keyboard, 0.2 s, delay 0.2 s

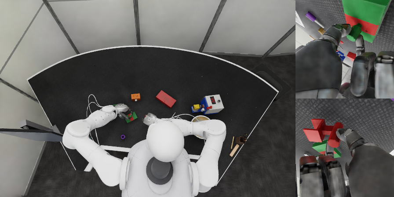R -4 1211 321, -5 96 28, 73 23 -64, 19, tips -49 -83 194, -47 -110 194, -28 -79 95, -8 -80 88, 11 -86 81. L -145 1237 371, 43 85 -31, 34 17 93, 16, tips -46 87 188, -46 113 190, -26 85 90, -5 87 85, 13 92 75. Camera 1293, 0 92 40, 100 0 0

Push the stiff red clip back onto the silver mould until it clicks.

R> a27 s13 i2 q8 l2 x17 L> x16
